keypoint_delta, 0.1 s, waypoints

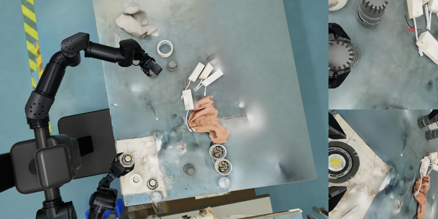R -218 1390 -235, 49 70 51, 72 0 -69, 85. L -74 1396 295, 28 93 -25, -68 1 -73, 49. Camera 1464, 0 100 4, 100 0 0

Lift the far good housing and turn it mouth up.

R500500500496500503503500497 L500500500508500509493500492
